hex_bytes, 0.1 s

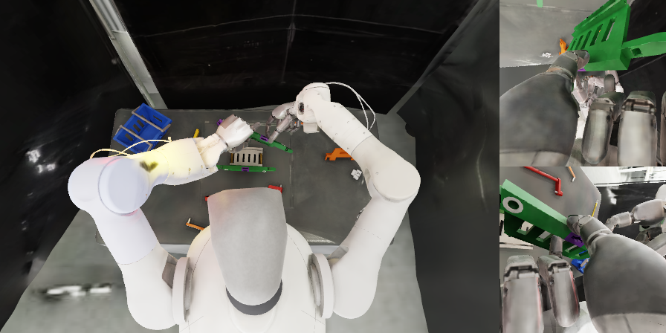R 66 948 423, -44 61 -67, 10 -70 -70, 18, tips -45 -80 196, -43 -106 196, -25 -77 96, -5 -80 91, 13 -87 82. L -1 915 427, 30 86 41, 43 -51 74, 33, tips -47 75 196, -46 118 197, -25 77 98, -4 79 93, 14 85 83. Camera 1210, 0 95 32, 100 0 0

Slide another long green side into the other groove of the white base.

800800800800800800FFF8008008008008008008008008008008008008008008007FE806814800800800A81800800800800800800800800800800800800800800800
